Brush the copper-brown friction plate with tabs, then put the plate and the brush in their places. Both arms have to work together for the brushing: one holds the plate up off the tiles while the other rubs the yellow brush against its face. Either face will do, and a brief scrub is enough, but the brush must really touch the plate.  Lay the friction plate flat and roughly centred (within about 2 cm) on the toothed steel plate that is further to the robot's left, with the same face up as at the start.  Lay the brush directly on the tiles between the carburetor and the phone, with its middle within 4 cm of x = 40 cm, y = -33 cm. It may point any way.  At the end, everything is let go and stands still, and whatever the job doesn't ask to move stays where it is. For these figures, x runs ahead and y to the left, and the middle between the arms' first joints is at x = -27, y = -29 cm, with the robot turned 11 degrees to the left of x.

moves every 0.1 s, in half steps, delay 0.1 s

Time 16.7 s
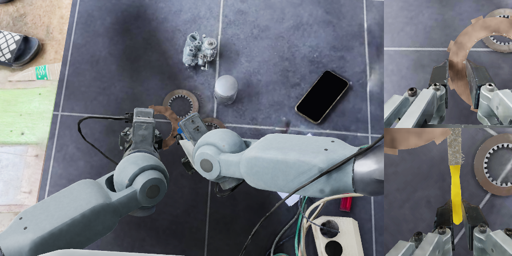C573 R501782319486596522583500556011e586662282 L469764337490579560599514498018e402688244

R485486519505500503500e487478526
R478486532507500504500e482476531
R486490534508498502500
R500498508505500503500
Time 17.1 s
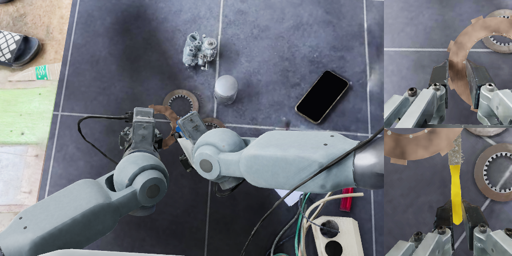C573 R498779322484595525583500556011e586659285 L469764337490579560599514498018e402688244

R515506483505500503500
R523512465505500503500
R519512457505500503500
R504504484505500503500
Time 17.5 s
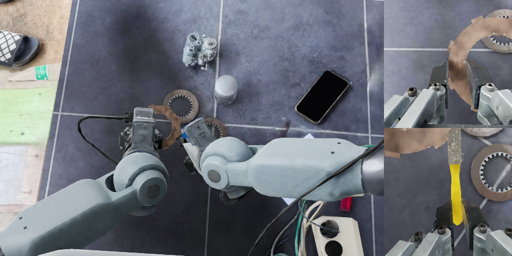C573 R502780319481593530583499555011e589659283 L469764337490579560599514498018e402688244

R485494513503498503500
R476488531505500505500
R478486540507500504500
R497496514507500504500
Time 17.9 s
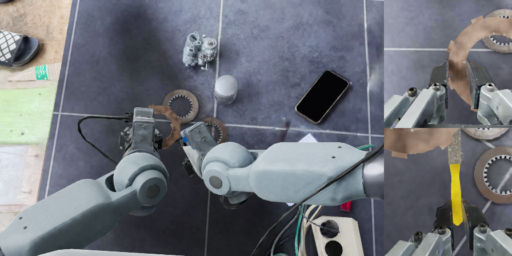C573 R498779322479592533583499556011e590660282 L469764337490579560599514498018e402688244

R510502486507500504500
R521510464505500503500
R519512457503500503500
R513508474
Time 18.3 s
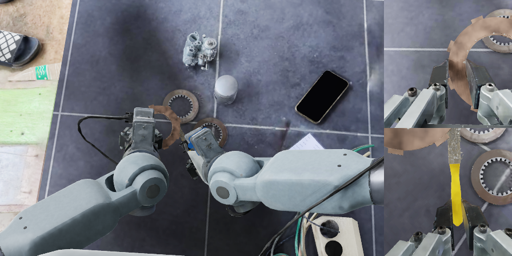C573 R501780320477590537583499556011e592660280 L469764337490579560599514498018e402688244

R497500497501500502500
R485492517503500503500
R485492521505500503500
R490494516
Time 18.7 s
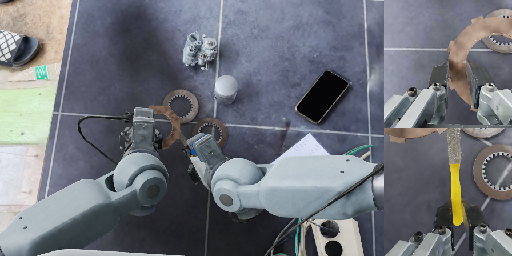C573 R500780320475589539583499556011e592660279 L469764337490579560599514498018e402688244

R493496513
R490494514
R492494517503500503500
R491494518
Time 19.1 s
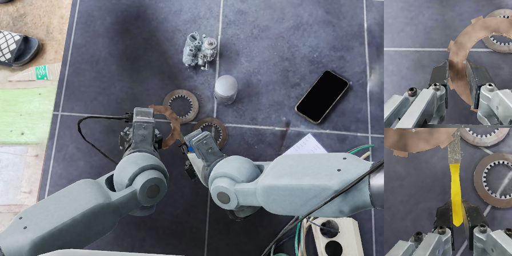C573 R499779322474588540583499556011e591661280 L469764337489579560599514498018e402688244

R492494517
R492492515
R498494510
R498496508
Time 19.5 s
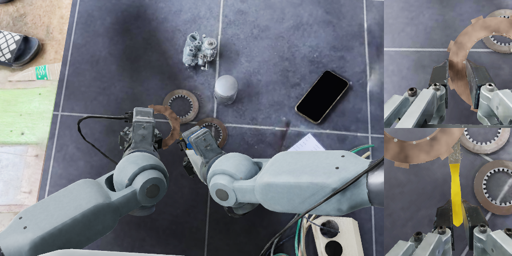C573 R498779323474588540583499556011e591661280 L469764337489579560599514498018e402688244

R499498506
R499498504e503504495
R499498504
hold
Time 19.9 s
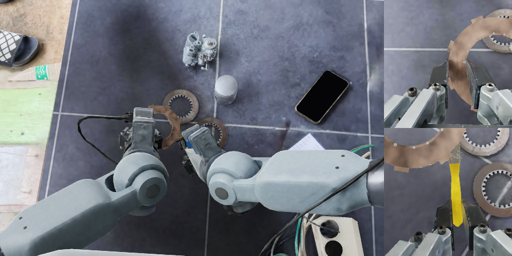C573 R497779324474588541583499556011e591661280 L469764337489579560599514498018e402688244

hold
hold
R520508501 L502494500
R538516503 L504488501498498500490
R564514508499510498500 L508496508498494500490
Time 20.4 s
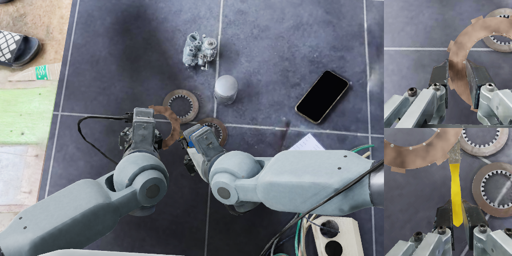C573 R499779324473587541583499556011e592661279 L469764336489580559599515498018e402688244

R572506510497516497500 L512502517499492498490
R560500509497514497500 L508508518497494497490
R555492512495516497500 L503510521497492497490
R560486515494520499500e531494473 L506514524497492497490
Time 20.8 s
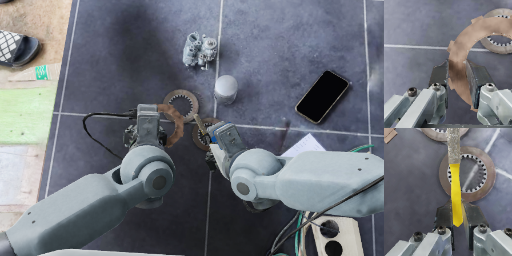C573 R514781326480589540589499546011e599658275 L471766339488582556599513503018e407690246

R565482520494520499500e534494469 L508516525497492497490
R564488518492520498500 L506516524495490497490
R562490524492520498500 L508516525495490497490e524504527
R563490528495520497500 L506514526497490497490e522502528
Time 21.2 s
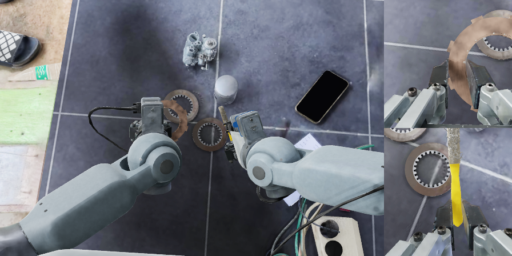C573 R527778330487592538595500532011e604656272 L474770342487584552599510508018e412691249

R561492544495520497500 L506516526497490497490
R553498552493516496500 L508518525495490495490
R552498558495514497500 L508516527497490495490
R542502564494512499500e489504510 L506516526497490497490
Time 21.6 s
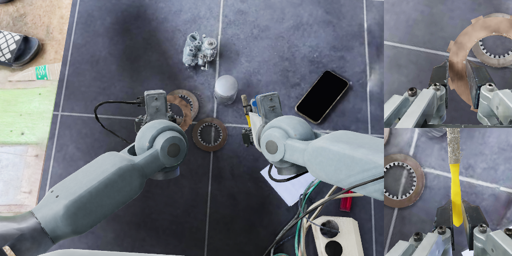C573 R538778339493594534598499521011e605655272 L475774347486586549599507514018e417692253

R535508566494510499500e479508518 L509518523495490495490
R531510567494510499500 L508516525497490495490
R528512569494508499500 L506516526497490497490
R524512578495506497500 L508516525495490495490e521494530
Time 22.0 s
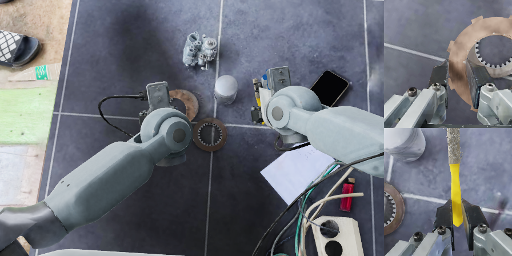C573 R543780349495595530599500516011e601655276 L477777350486588545598505520018e422692256

R521512575495504497500 L506514526497490495490e517492531
R520512571496504499500 L504512524499492498490
R523512563496506499500 L510514517497492497490
R521510555497506497500e452492537 L504510516499494498490
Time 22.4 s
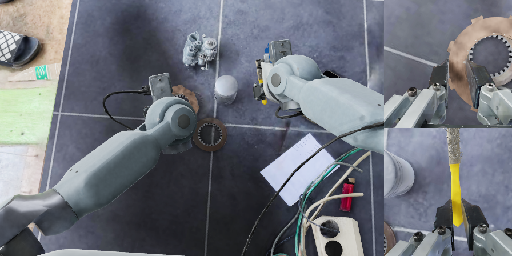C573 R546783364496596526599500513011e591656284 L479781353486590541597503526018e426691261

R518508546e454488536 L502506517499494498490e503492521
R517504531 L500504510e497490520
R517504523497502497500 L499500514502498499490
R507506520 L500504510
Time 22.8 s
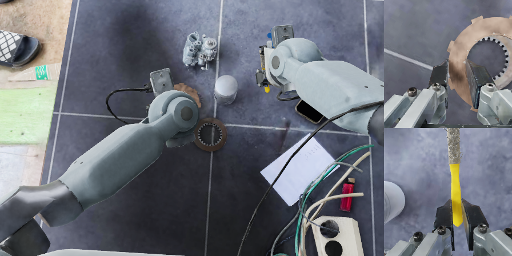C573 R548784370497597525599500511011e584655288 L480782355487591540596501529018e428691264

R504502524 L500504508500498500490
R510504517e477490517 L502500509498498500490
R509504515e475488518 L502498509e498490518
R510500517499500498500 L500500510500496498490e495490519
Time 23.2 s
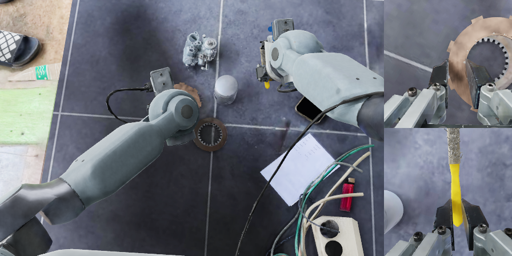C573 R548785373497597524599500511011e579655291 L481783356487591539596500530018e428690265

R508502516 L498500510
R507502514 L500500506
R505502505 L500498506
R504502499 L500496506
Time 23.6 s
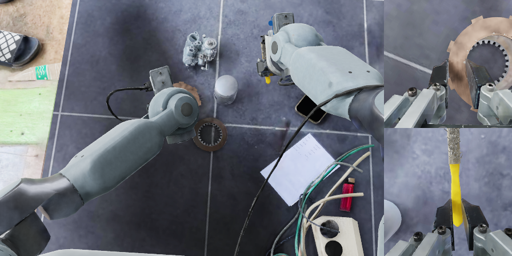C573 R549785377498597523599500510011e575654293 L480784356487591539595500531018e428689267

R501502496 L501496504
R501502496 L501498504
R501502496 L501498504
hold
hold
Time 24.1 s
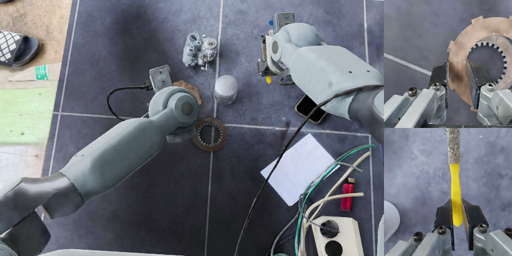C573 R549785377498597523599500510011e575654293 L481784357487591539595500531018e428689267

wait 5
R500516500 L500516500
R500528500 L500528500
R500532500 L497532497
R505520503 L494522499
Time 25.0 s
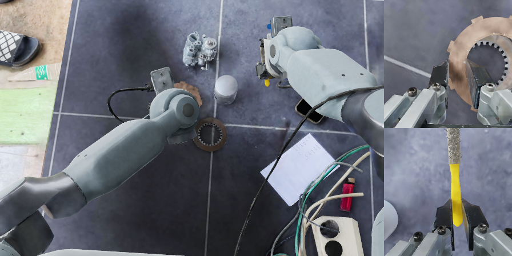C573 R549789376498597523599500511011e572656293 L481787357488591540595499531018e429689267

R507514506 L496518499
R503514505 L498516500
R501514502 L499516498e501492515
R501514502 L498516500e498490516
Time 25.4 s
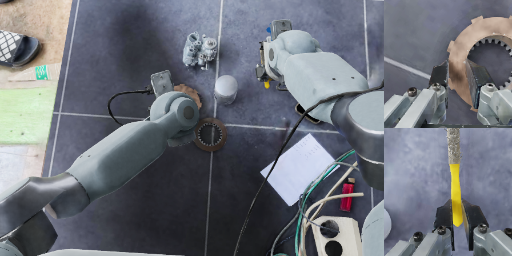C573 R549793376498597523599500511011e567660292 L481791357488591539595499531018e431689268

R503514505 L495514503
R501514504 L494516499
R503508503 L499510498
R505502503 L498504500
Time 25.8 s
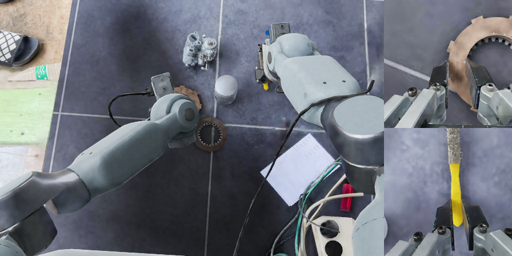C573 R549795376498597523599500511011e563662292 L481793357487591539595500531018e431688269

R501498504
hold
hold
hold
R500500502500500500524 L500500500500500500514
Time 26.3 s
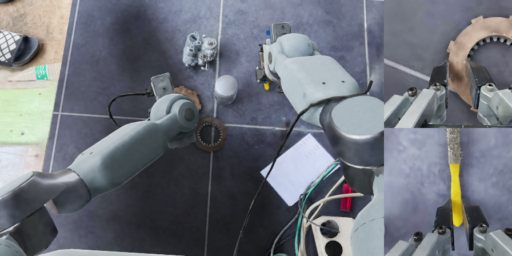C573 R549796376498597523599499510011e563662292 L480794357487591539595500531018e431688270

R500500500500500500524 L500500500500500500513
R500500500500500500518 L500500500500500500511
R500500500500500500505
hold
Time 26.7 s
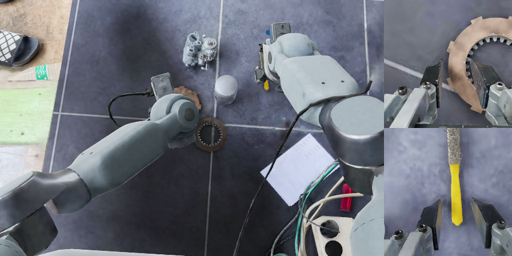C573 R549795376498597523599499510033e563662292 L480793357487591539595500531030e431688270

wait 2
R500486500 L500480498
R500472500 L500462500
R497450503 L504436501
R488436499 L504420499
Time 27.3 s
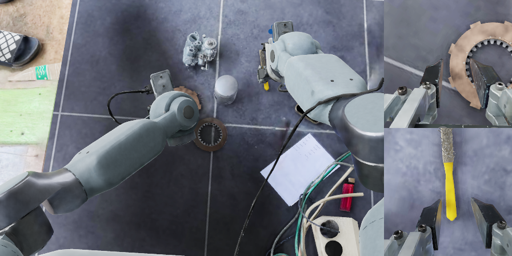C573 R551791376499597523600498510034e571658292 L480787357486591539595501531030e428688269

R487428485500498502509 L500410494500500498506
R487428470500498502509 L493410486500500498506
R490434458501498502518 L475422467500502498520
R489442454501496504513e571444489 L464434454500502498517
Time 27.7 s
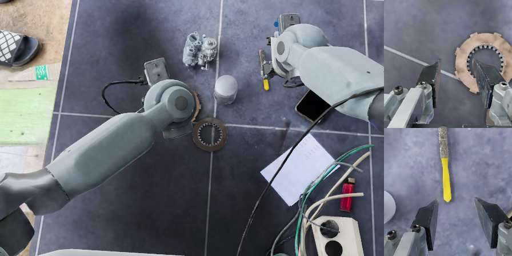C573 R553778371500597523600498509045e586648291 L477770354486591539595501531040e419687267

R488454458499496504514e549448494 L462452454500500498521
R496462468500496500508 L474460463500500498512
R497480481500498500505 L487478478500500498507
R496492493 L498492491
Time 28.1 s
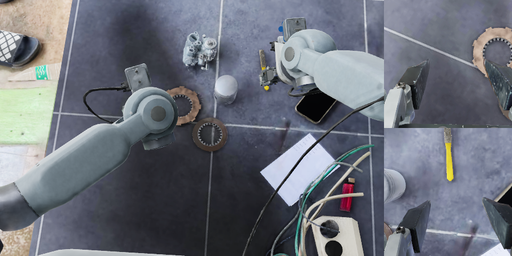C573 R552771365498597523599499510058e594642289 L470763348486591539595500532059e411686262

R496496499
R500496502
R501496502
hold
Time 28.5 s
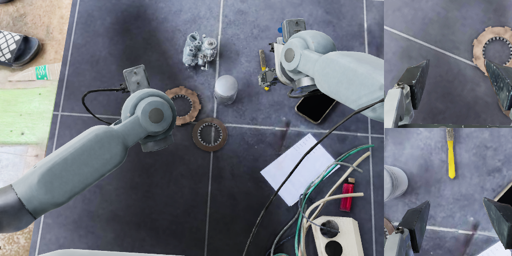C573 R551771364498597523599500511059e595641289 L470762347487591539595500532060e410686262

hold
hold
hold
hold
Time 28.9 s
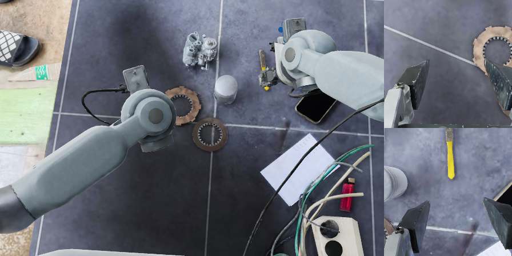C573 R551770364498597523599499511059e595641289 L470762347487591539595500532060e410686262

hold
hold
hold
hold
